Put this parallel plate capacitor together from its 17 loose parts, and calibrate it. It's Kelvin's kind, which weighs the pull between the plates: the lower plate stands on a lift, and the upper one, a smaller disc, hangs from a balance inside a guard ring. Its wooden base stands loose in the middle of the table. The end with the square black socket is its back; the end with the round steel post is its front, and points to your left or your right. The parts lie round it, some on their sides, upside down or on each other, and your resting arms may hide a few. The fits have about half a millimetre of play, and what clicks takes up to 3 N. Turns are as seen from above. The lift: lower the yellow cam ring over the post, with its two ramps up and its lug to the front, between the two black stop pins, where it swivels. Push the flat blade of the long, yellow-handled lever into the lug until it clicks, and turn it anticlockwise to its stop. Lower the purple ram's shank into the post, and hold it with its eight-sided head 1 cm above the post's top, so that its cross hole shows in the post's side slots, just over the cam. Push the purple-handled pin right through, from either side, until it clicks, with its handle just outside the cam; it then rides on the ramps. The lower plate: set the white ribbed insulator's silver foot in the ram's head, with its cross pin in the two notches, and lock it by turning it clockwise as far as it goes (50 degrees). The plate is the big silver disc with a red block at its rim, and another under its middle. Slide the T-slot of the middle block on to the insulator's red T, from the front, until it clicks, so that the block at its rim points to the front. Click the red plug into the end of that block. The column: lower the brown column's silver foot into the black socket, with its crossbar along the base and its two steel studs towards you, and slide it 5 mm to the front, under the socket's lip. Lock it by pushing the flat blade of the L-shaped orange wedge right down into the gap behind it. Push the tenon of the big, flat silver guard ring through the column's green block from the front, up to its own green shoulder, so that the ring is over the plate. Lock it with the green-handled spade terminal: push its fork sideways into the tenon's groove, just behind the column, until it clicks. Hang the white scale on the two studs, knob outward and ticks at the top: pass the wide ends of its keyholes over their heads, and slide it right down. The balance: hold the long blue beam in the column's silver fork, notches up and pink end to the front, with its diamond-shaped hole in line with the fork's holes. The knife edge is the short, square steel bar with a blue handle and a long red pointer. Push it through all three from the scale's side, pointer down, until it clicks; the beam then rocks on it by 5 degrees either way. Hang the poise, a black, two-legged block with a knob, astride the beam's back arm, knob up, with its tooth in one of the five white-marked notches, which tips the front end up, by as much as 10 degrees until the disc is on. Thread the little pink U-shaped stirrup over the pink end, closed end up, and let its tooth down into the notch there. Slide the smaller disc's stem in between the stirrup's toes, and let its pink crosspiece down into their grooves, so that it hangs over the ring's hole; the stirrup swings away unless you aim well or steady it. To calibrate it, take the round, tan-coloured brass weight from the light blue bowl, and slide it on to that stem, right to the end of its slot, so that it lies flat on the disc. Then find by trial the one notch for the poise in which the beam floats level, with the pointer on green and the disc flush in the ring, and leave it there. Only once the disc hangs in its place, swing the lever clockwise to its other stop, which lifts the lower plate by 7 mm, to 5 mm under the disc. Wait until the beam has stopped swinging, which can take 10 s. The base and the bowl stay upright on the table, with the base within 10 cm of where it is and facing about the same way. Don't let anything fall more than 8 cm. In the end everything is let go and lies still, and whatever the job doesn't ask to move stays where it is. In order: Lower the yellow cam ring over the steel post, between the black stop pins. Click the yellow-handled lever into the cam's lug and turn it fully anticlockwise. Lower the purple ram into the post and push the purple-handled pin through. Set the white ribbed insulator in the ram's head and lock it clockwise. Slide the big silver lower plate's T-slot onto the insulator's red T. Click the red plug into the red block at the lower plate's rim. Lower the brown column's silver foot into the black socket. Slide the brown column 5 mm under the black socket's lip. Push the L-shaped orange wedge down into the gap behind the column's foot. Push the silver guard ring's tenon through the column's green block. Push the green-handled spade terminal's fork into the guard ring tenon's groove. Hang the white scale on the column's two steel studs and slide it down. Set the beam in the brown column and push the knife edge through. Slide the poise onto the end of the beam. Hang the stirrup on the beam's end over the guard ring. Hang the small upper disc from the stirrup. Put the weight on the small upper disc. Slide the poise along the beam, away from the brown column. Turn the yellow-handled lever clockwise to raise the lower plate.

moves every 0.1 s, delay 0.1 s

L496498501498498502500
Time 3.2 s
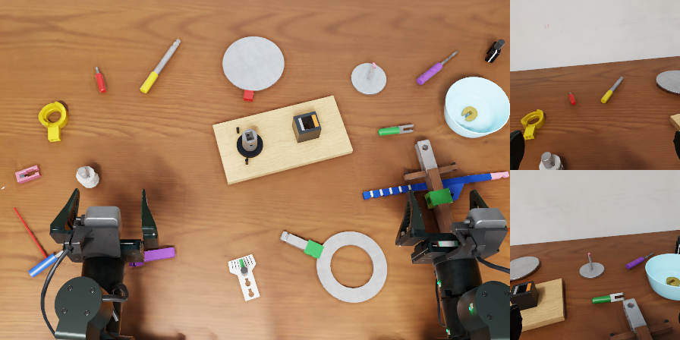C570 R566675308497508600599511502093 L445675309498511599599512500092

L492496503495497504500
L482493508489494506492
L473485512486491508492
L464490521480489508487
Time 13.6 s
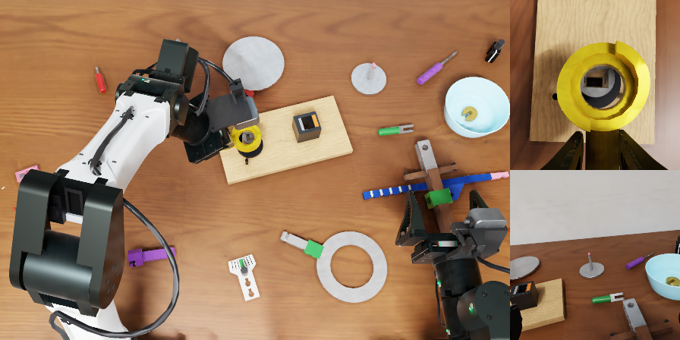C570 R566675308497509600599511502093 L487702340548587511527498404021

L502494506
L501496503
L500498501
L500498501
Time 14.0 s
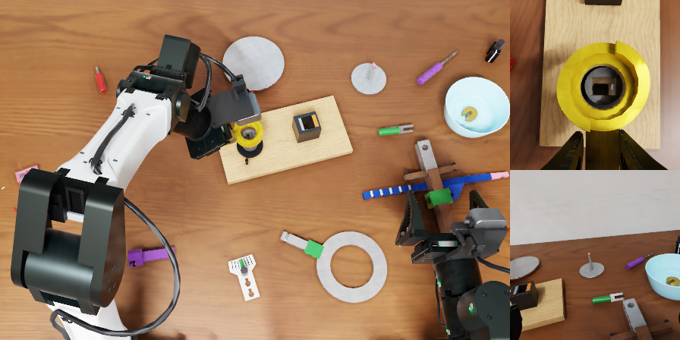C570 R566675308497509600599511502093 L487701342549586513526499404021

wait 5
L500500500500501500490
L501501500
L501502499
L500503498
L500503498
L500503498
L500503498
L500503498
L500503498
L500503498
L500503498
L500503498
L500503498
L500503498
L500502498
L500502498
L500502498
L500502498
L500502498
L500501499
hold
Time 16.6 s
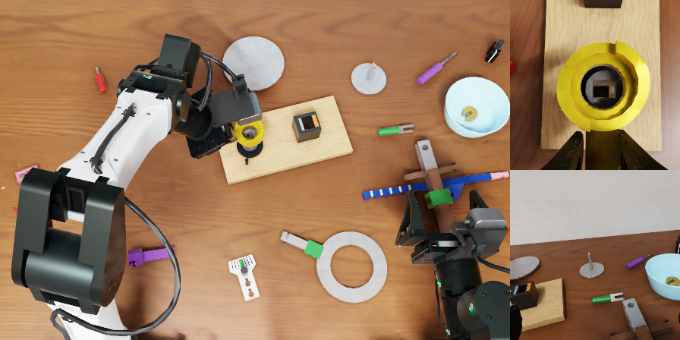C570 R566675308497509600599511502093 L487701342549586512525499403021

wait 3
L500501499500501501490
hold
L499502499
L499502499
L499502499
L499502499
L499503500
L499503500
L499503500
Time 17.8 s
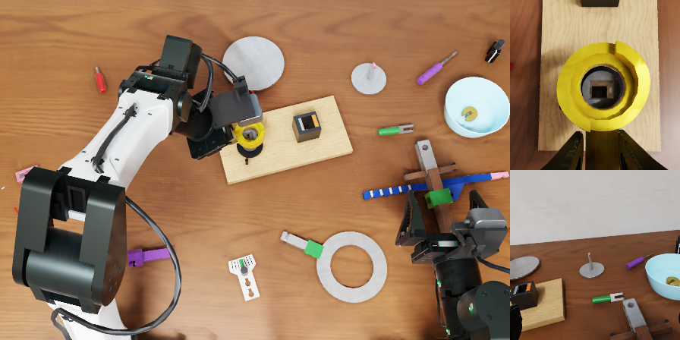C570 R566675308497509600599511502093 L488702341549586512525499403021

L499502500
hold
L499501501
hold
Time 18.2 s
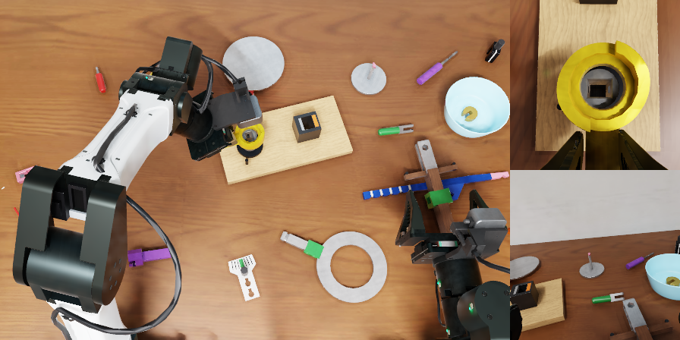C570 R566675308497509600599511502093 L488702341549586512524499403021

L499502501
L499502501
L499503500
L499504500
L499505500
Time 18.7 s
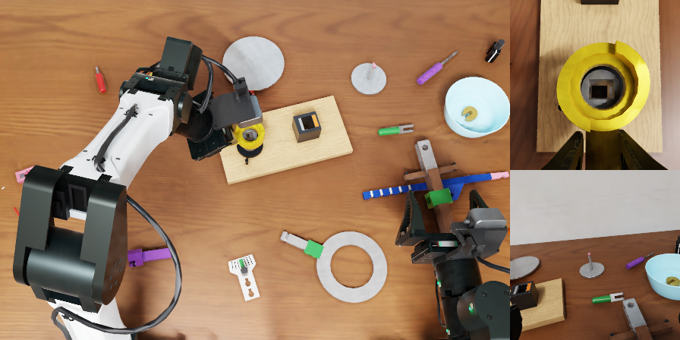C570 R566675308497509600599511502093 L488702342549586512524500403021

L499505500
L499505500
L499504500
L499504500
L499505500
L499504499
L499504499
L499504499
L499504499
L499504499
L499504499
L499504499
L499504499
L498500499
L497496500499499502490
L498494500
L498492500
L499492502
L499492502
L499492502
L499493502
L499493502
L500494503
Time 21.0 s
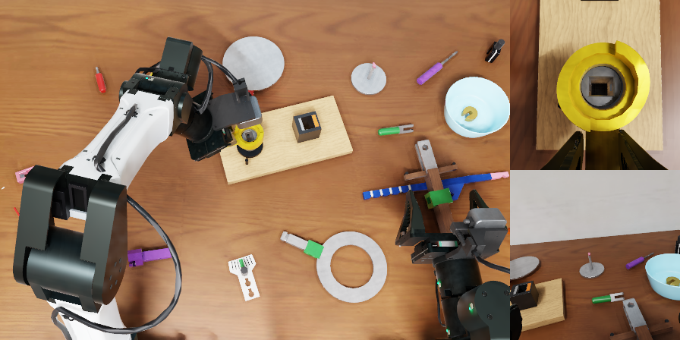C570 R566675308497509600599511502093 L487702341548587512525499403021

L500495503
L500496503
L500496503
L500496503
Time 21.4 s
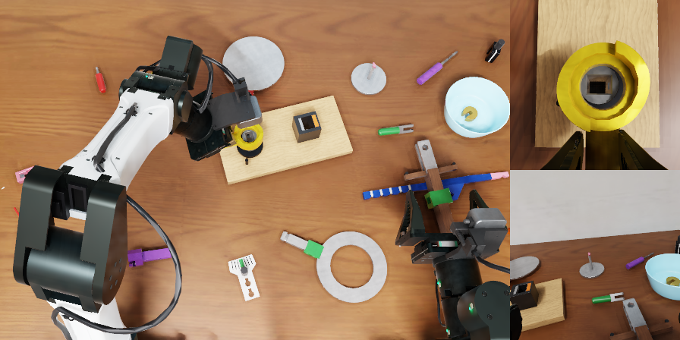C570 R566675308497509600599511502093 L487702341547587511525499403021

L500496503
L500496503
L501496502
L501497502
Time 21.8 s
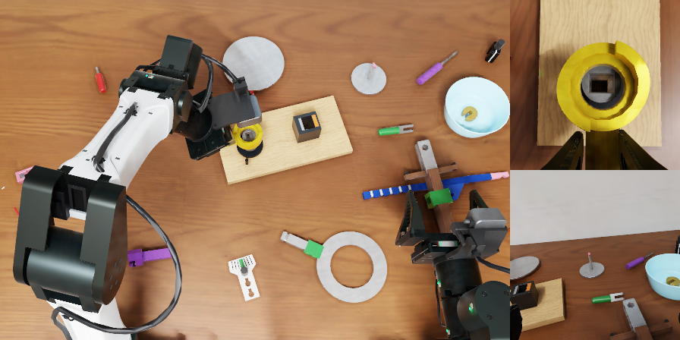C570 R566675308497509600599511502093 L487702342547588511525499403021

L501498501
L501498501
L501498501
L501498501
L501498500
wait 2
L502499500
L503500499
L502500499
hold
L501501499
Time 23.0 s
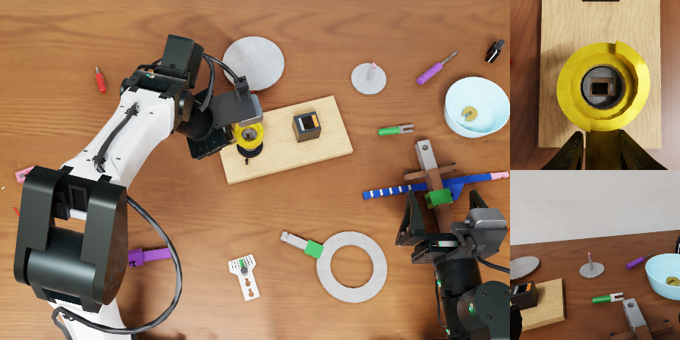C570 R566675308497509600599511502093 L487702342547587512525499403021

hold
L501502499
L500502498
L500503498
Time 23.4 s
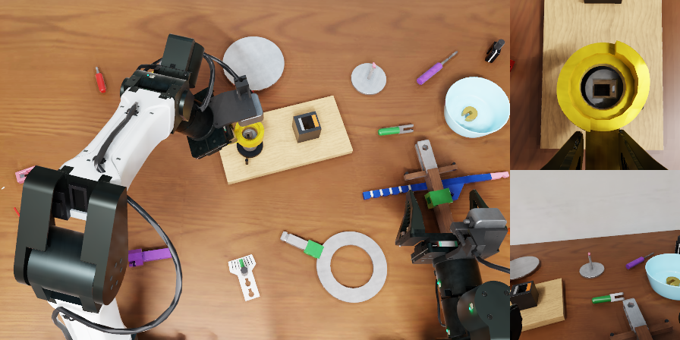C570 R566675308497509600599511502093 L487702342547587512525500403021

L500504498
L500504498
L500505497
L500507497
L499508496
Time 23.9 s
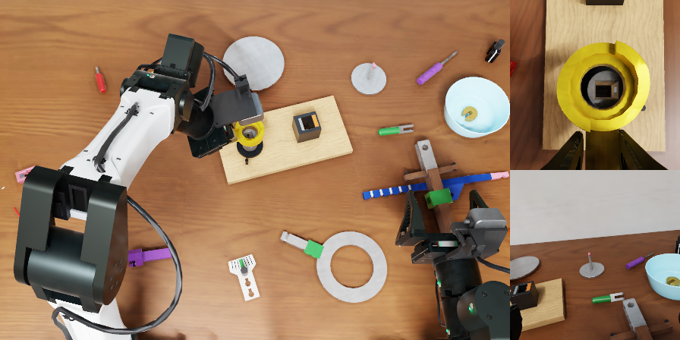C570 R566675308497509600599511502093 L488701343548587513525501403021

L499508495
L499509494
L499509494
L499509493
L499509493
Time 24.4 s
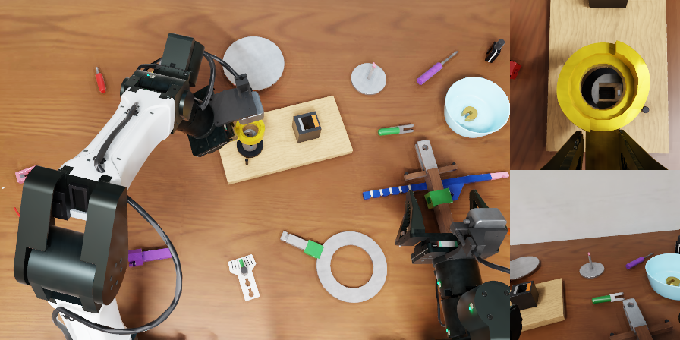C570 R566675308497509600599511502093 L488702343548587514525502403021

L499507494
L499505496
L499505497
L499504497
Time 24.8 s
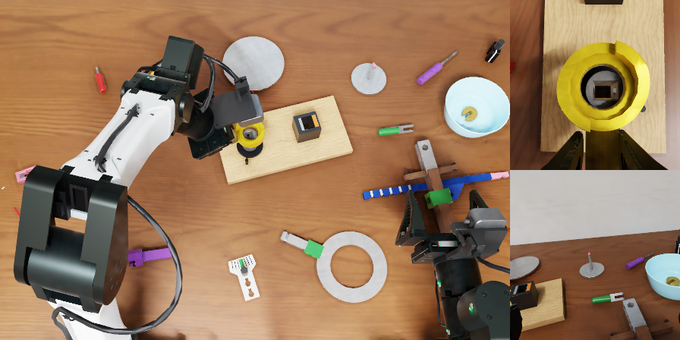C570 R566675308497509600599511502093 L488702342548587513525501403021

L498504498
L498504498
L498504498
L498504498
L498504498
L498504498
L498504498
L498504499
L498504499
L499503499
L498503499
L498503499
L499503499
L499503499
L497499499
L495495500500499500490
L496492502
L497491501
L498491501
L498491502
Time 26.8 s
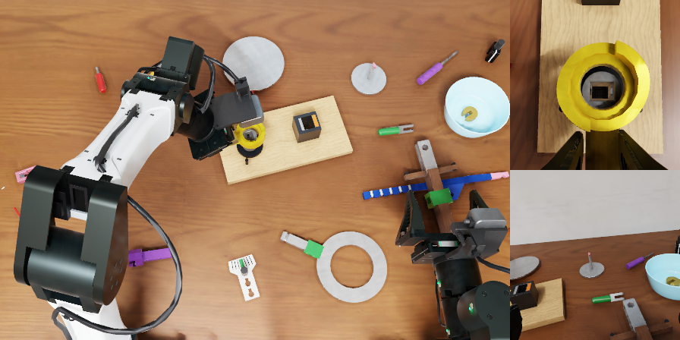C570 R566675308497509600599511502093 L488702342548587512525500403021

L498492502
L498492502
L498493503
L499493504
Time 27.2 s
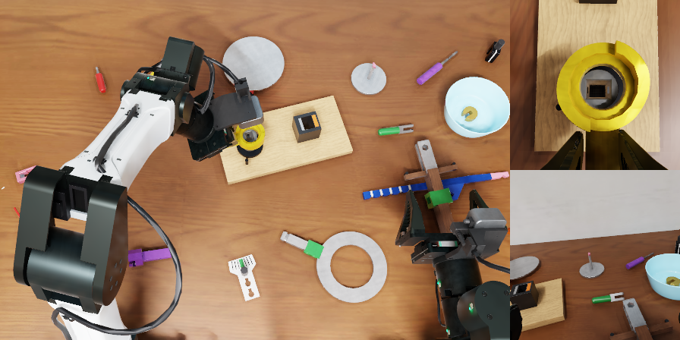C570 R566675308497509600599511502093 L488702341548587511525499403021

L499494505
L499494504
L499494504
L499494504
L499494504
L499494504
L499494504
L499494504
L499494504
L500495503
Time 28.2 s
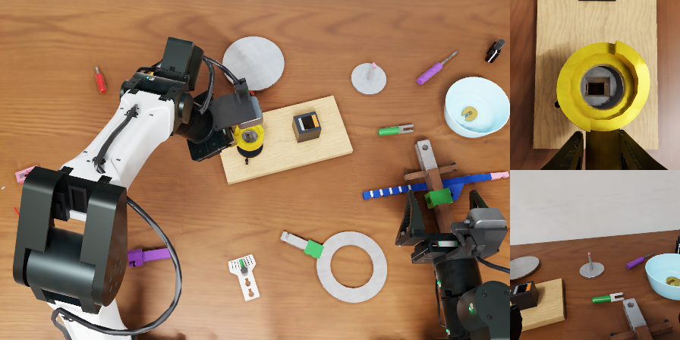C570 R566675308497509600599511502093 L487702341548587511525499403021

L501495503
L502495503
L502495503
L502495503
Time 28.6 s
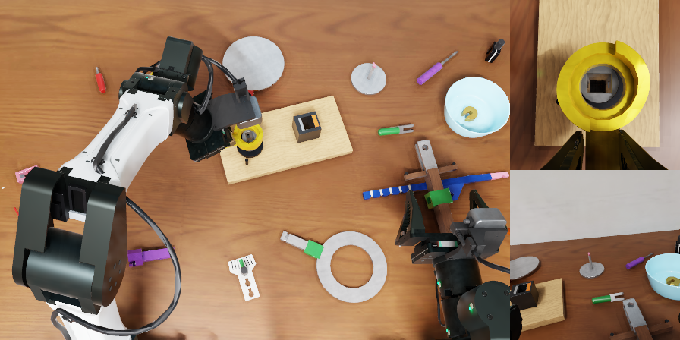C570 R566675308497509600599511502093 L487702341547587512526499403021

L502495502
L502495502
L503496502
L503496502
L502497502
L502497502
L502497502
L502498501
L502499500
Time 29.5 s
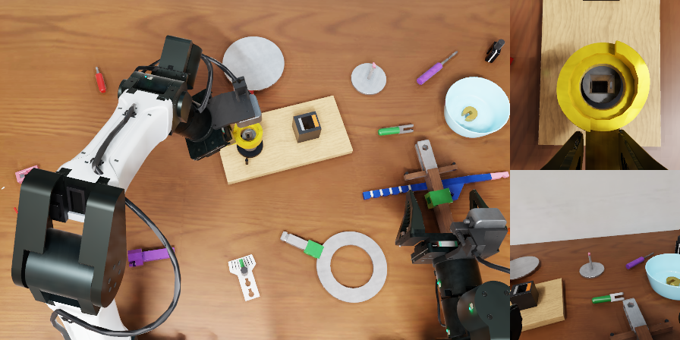C570 R566675308497509600599511502093 L487701341547587512525500403021

L502499500
hold
hold
hold
hold
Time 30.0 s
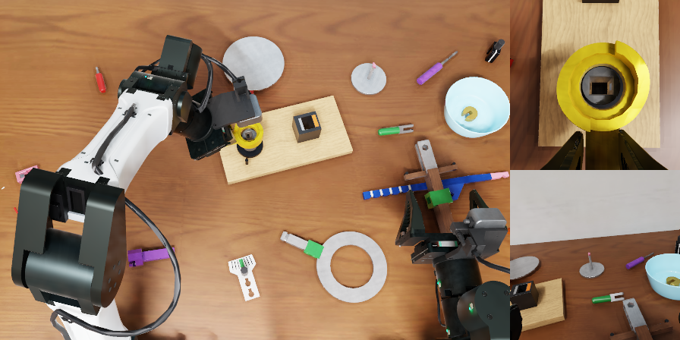C570 R566675308497509600599511502093 L487701341548587512525500403021

L502500500
L504501500500501500490
L503501499
L502502500
L502503499
L502503499
L501504499
L501504499
L501505499
L500505498
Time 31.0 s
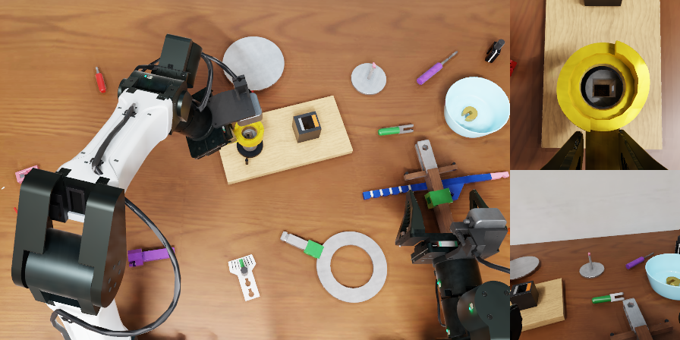C570 R566675308497509600599511502093 L487701342548587513525501403021

L500506498
L500506498
L500507497
L500508497
L500509497
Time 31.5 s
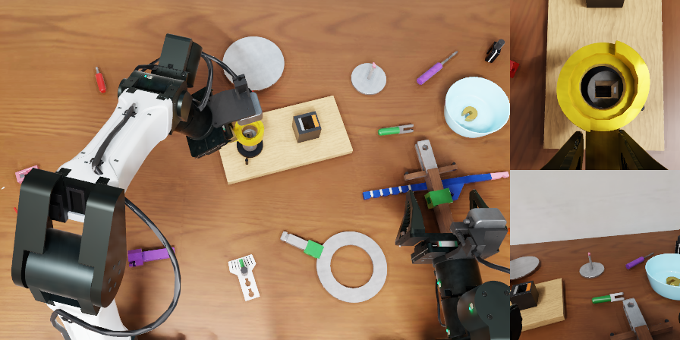C570 R566675308497509600599511502093 L487701343549586514525502403021

L500511496
L500511495
L499511494497500501490
L499511494496500501490
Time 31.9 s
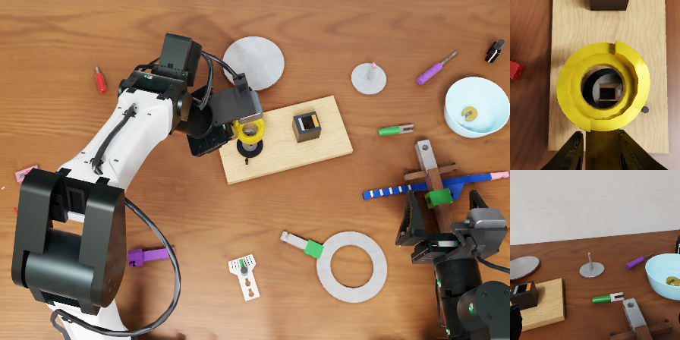C570 R566675308497509600599511502093 L488700343549586515525502403021

L499512493496500501490
L499511494496500501490
L499511494496500501490
L499511494497500501490
L499511494497500501490
L500509495
L500505498
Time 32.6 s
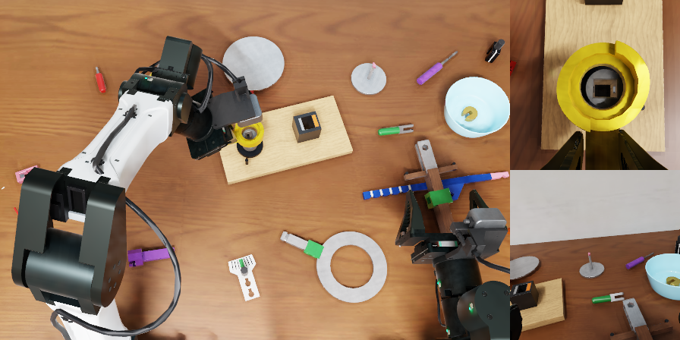C570 R566675308497509600599511502093 L487702342548587513525500403021

L501503500
L500502500
hold
hold
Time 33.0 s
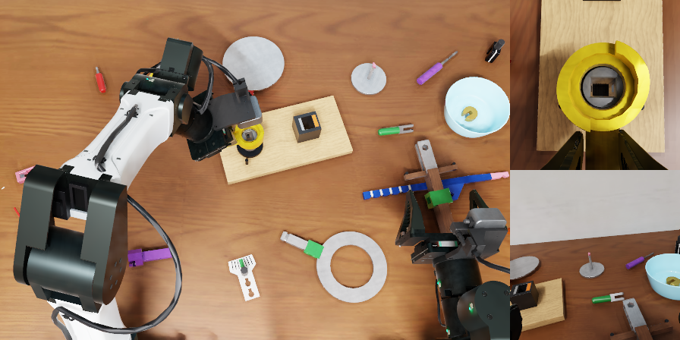C570 R566675308497509600599511502093 L487703342548587512525500403021

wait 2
L500501500
L500502500
L499508500
L499513500
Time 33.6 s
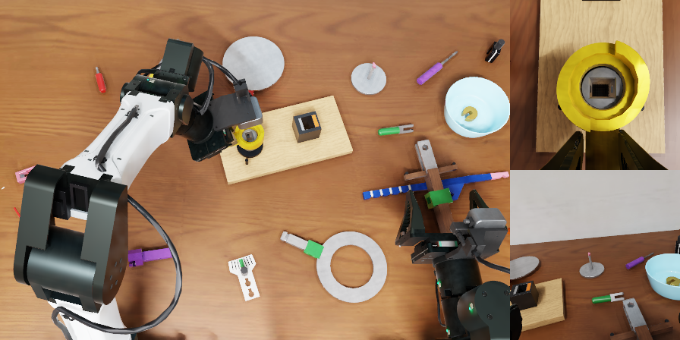C570 R566675308497509600599511502093 L487704342548587513525500403021

L500516500
L500514500
L500511500
L500507500
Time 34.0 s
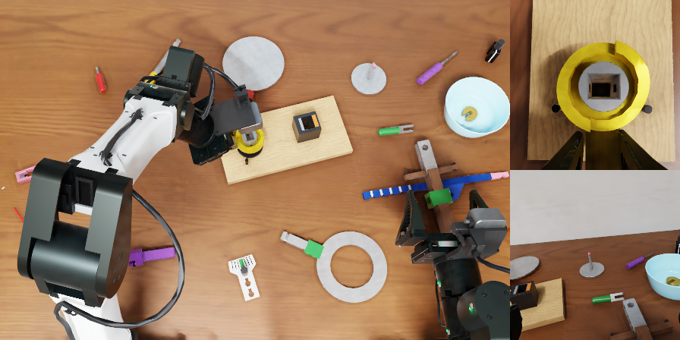C570 R566675308497509600599511502093 L487709342548587513525500403021

L499507500
L499507500
L499509500
L500509501
